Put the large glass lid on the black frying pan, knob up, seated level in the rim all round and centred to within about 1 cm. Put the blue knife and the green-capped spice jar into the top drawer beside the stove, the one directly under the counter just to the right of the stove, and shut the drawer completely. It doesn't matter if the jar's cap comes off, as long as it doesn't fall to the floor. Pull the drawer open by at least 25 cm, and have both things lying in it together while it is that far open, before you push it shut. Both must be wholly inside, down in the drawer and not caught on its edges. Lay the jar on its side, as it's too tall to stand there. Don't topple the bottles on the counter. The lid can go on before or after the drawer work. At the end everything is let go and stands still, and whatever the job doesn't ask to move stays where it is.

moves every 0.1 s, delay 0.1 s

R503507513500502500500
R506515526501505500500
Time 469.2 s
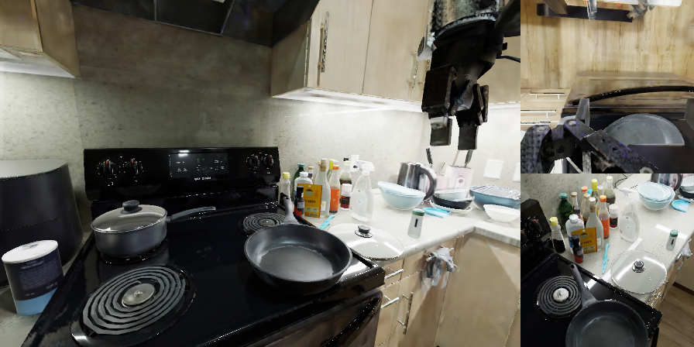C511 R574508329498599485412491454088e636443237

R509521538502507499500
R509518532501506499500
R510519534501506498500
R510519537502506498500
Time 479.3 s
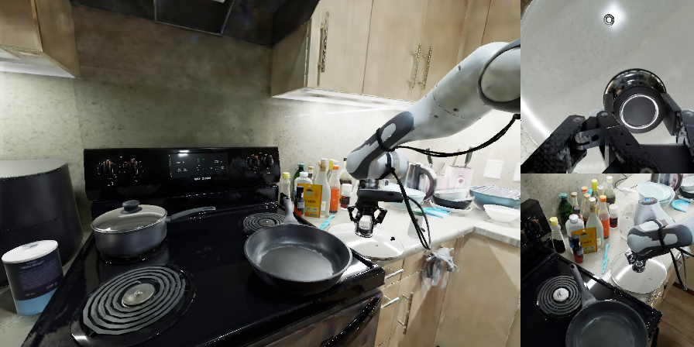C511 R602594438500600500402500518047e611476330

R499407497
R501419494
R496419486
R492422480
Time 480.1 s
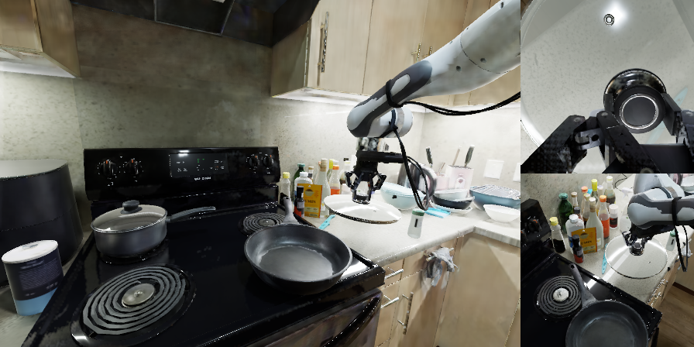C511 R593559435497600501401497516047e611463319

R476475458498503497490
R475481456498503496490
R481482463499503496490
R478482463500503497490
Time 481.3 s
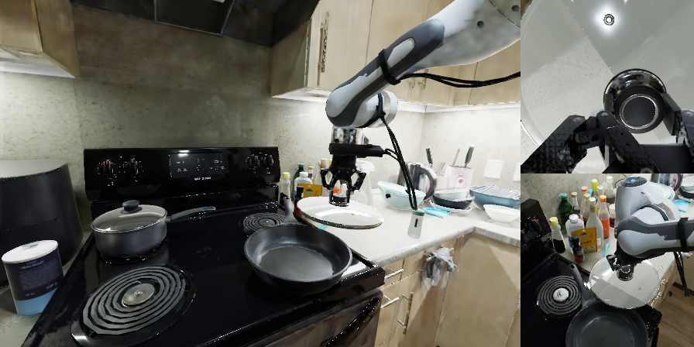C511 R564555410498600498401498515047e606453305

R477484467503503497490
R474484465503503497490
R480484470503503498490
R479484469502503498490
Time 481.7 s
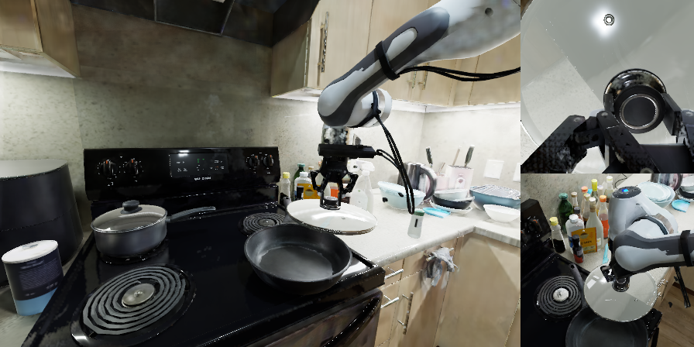C511 R554555402498600498401498515047e604451301

R478484469502503498490
R475484467502503498490
R480485472503503498490
R478486471503503498490
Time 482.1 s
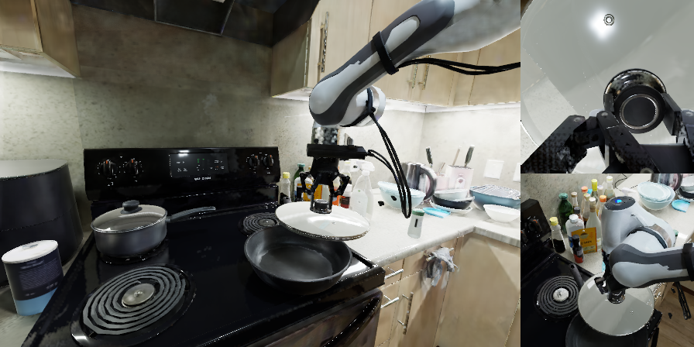C511 R545555395498600497401498515047e603450298

R478487470503503497490
R477488469503503497490
R480487473503503498490
R485491477503503498490
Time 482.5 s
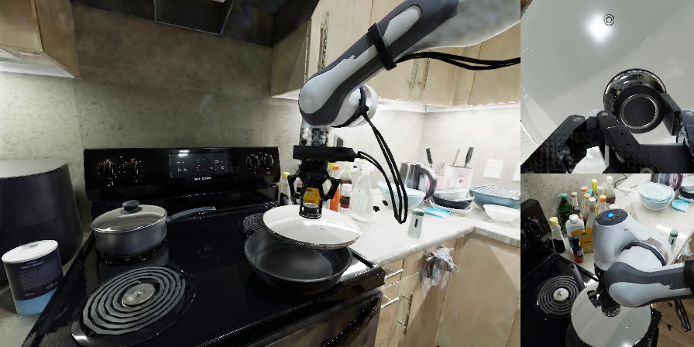C511 R535555387498600497401499515047e601449296

R491493482503503498490
R495495486503503498490
R497495488503503498490
R498494490503503498490
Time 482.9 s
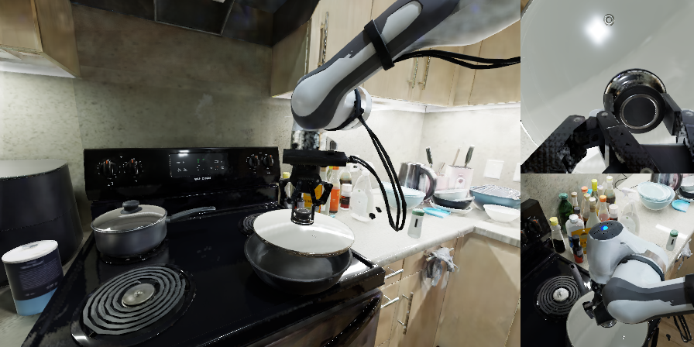C511 R529558381498600498401499515047e600449294

R499493492502503498490
R499493493502503498490
R499493494502503498490
R498494494503503498490
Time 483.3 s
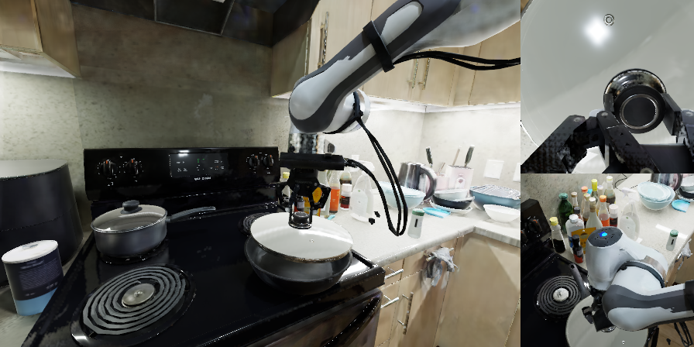C511 R528559379498600497401499515047e599449294

R498494495503503498490
R499493496503503498490
R501491498503503498490
R503490499502503498490
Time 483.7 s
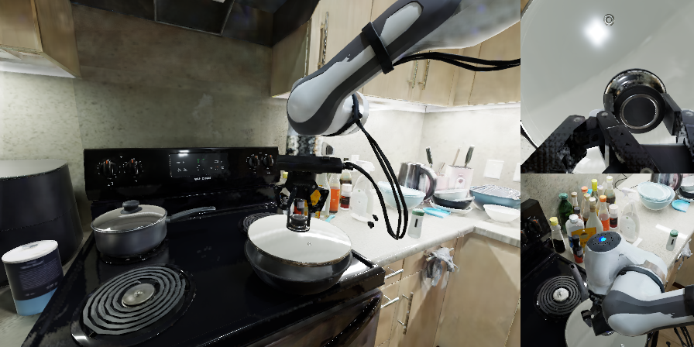C511 R527560378498600498401499516047e599449294

R504490500502502498490
R504490500502502498490
R504490500502502498490
R503490499502502498490
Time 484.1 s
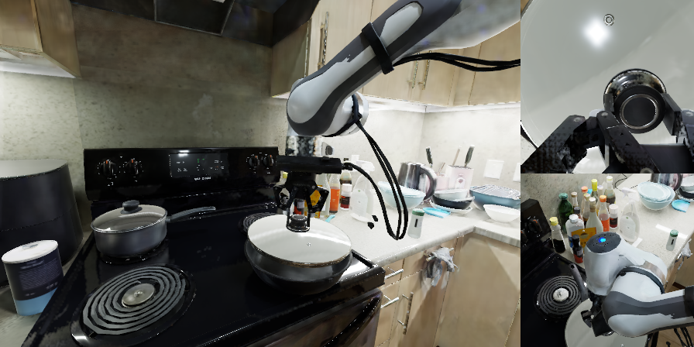C511 R527560378499600498401499516047e599449294

R503490499
R503491498
R504494498
R504498498
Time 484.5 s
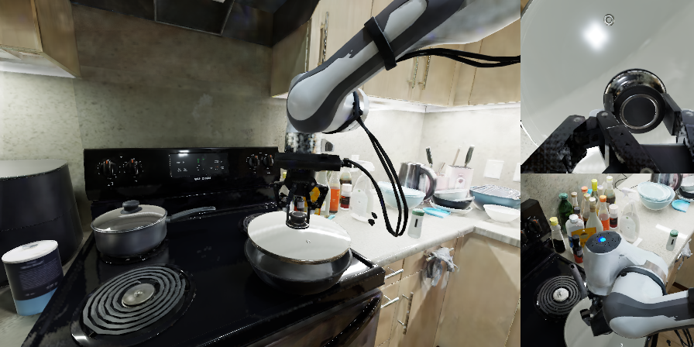C511 R526558378499600501402499518047e599449293

R504501497
R503502497
R502502498
hold
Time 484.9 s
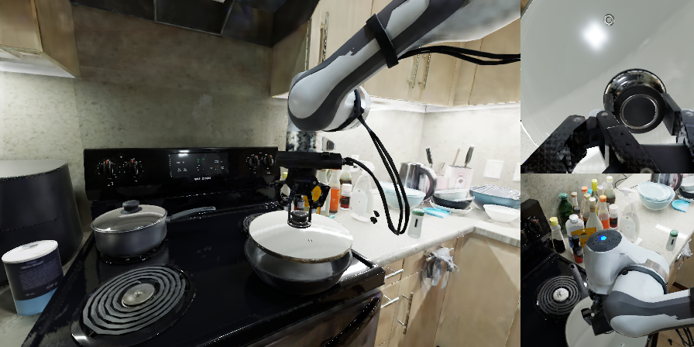C511 R527557378500600500402500518047e599448292

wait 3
R498504499
R496508497
R495513496
R494516496
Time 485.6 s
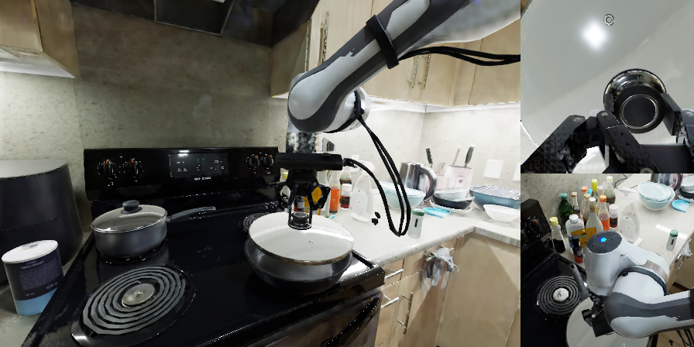C511 R528558377501600499402501517047e599448292

R494514499
R493514502
R492514505502501502490
R492513506502501502490
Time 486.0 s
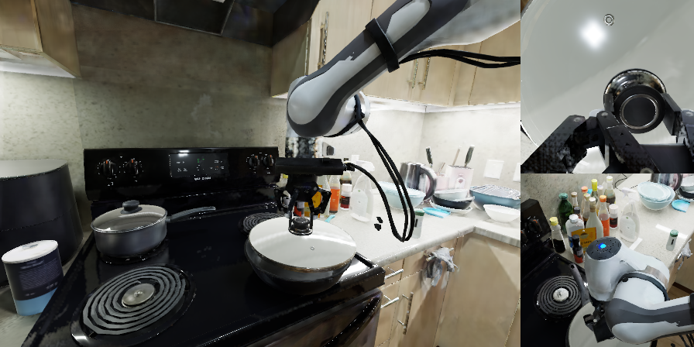C511 R528561374502600498401502517047e599449292

R492514506502501502490
R492515506502501502490
R493516506502501502490
R493516506
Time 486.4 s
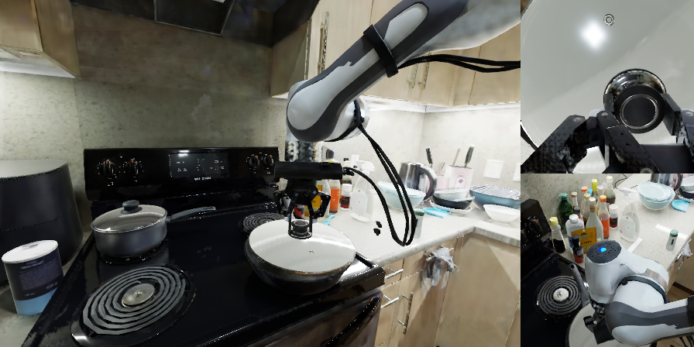C511 R527563374502600498402502517047e598449293

R493513506
R493510507
R493509507
R493509507
R493509507
R493509507
R493509506
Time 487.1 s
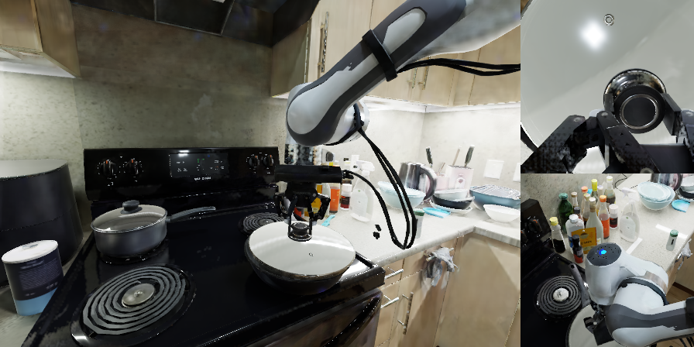C511 R527564375501600499402501518047e598449293

R495509504
R497504501
R498500501
R498500501
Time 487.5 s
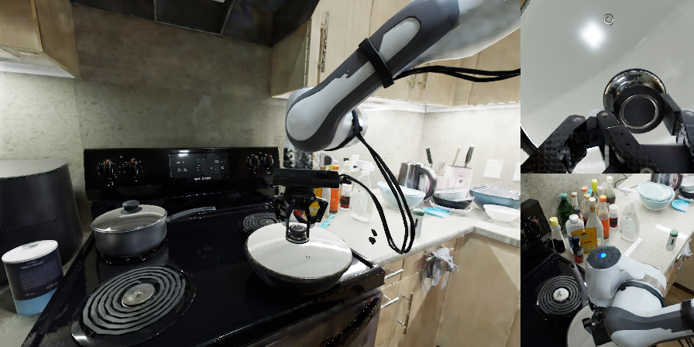C511 R526566376500600500402500518047e597450294

R498500501
R498500501
R498500501
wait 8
R500501499500500500520
R500501499500500500520
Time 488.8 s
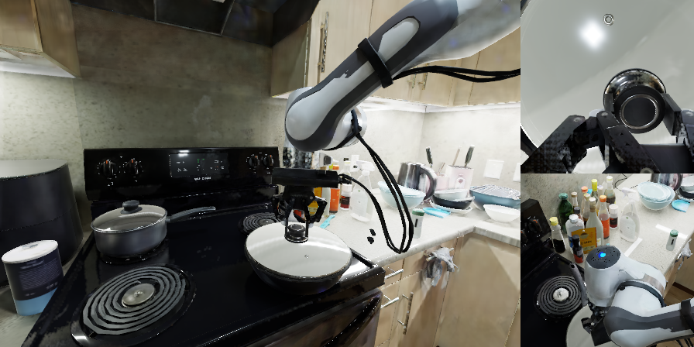C511 R526566376500600500402500518047e597450294

R500501499500500500520
R502501498499500500512
R503501498
R503500498
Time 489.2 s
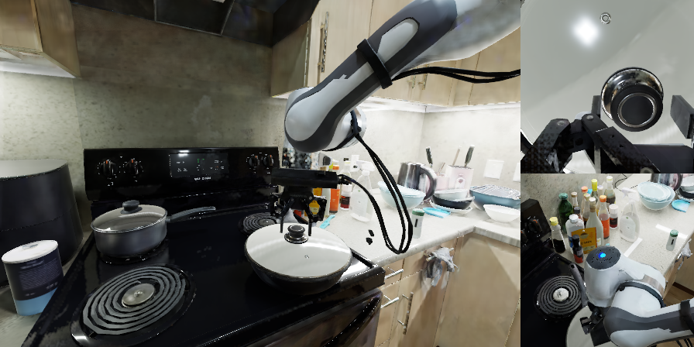C511 R525566377499600501402499518066e597450295

R503500498
R502500497
R502500497
R502500497
R502500497
R502500497
R504476498
R506453498
R519451502501501503500
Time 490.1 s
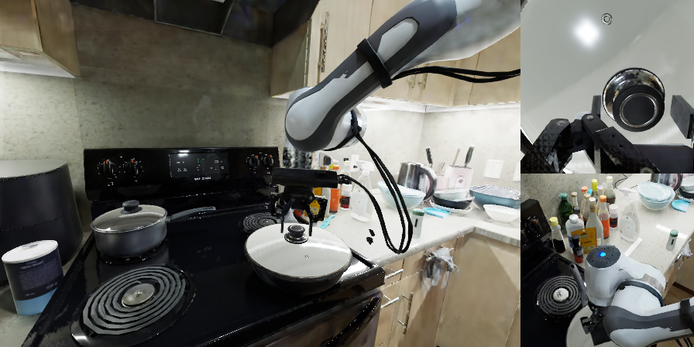C511 R526564376500600499402500518066e598449293

R533458506503502507500
R546472507503504509500
R554489506504505509500
R554498506505505510500
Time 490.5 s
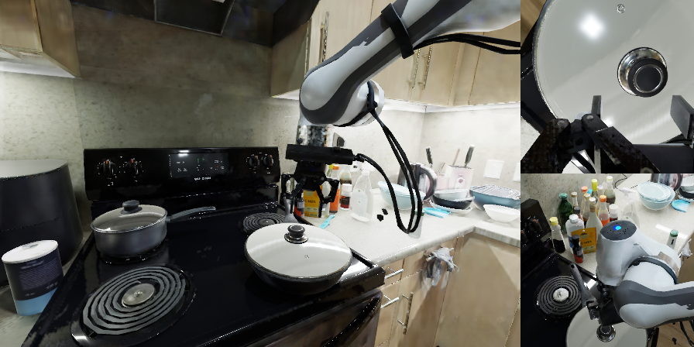C511 R533554379494600501402494521066e604446289

R552502505506505511500
R540502501505503509500
R540501502506503509500
R541500503506504509500
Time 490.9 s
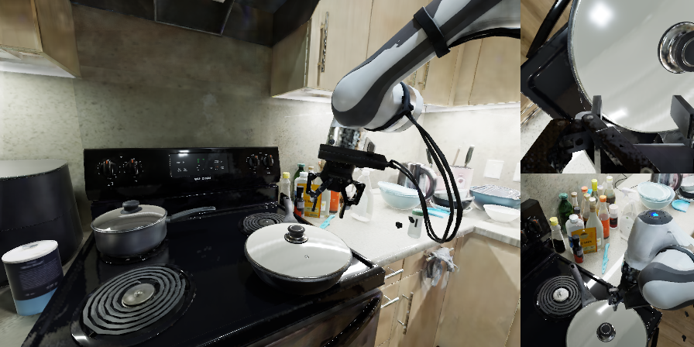C511 R547555382485599503405485525066e611443284

R545500505506504510500
R538499504506504508500
R540499505506504508500
R541500505506504508500
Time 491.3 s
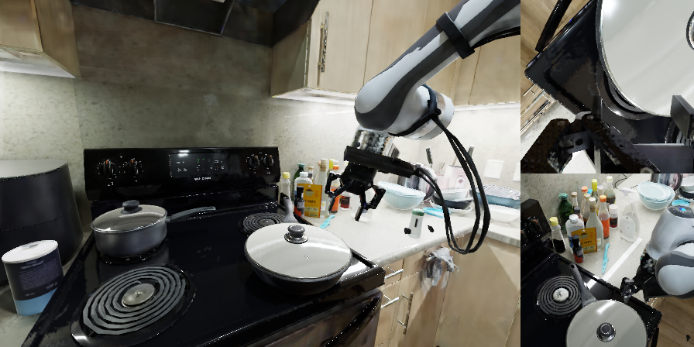C511 R560556384476597507408475529066e616441281

R546501506506504510500
R539500505506504507500
R540500506506504507500
R541499506506504508500
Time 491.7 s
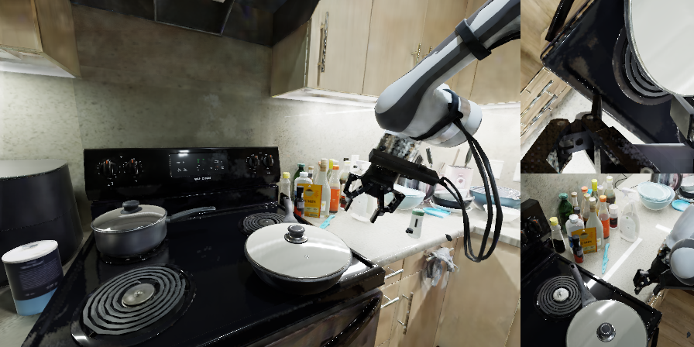C511 R571557386468594511412466532066e619440278

R545500507506505509500
R539500506506504507500
R541500506506504507500
R541500506506505507500
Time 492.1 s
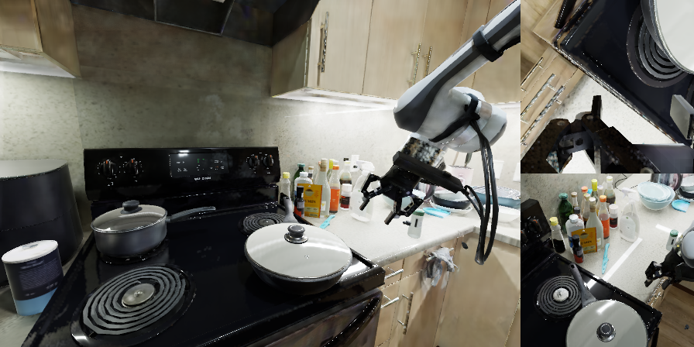C511 R581558388461591515416458534066e621440278

R546501508506505508500
R539501506505504506500
R540502505505504506500
R540503505504504508500
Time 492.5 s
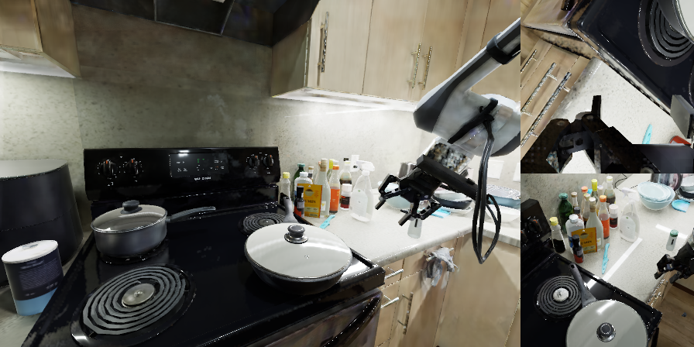C511 R594559391454586522422449536066e624440278

R545504506504504509500
R538504505503503507500
R538510507503504508500
R537514509503504509500
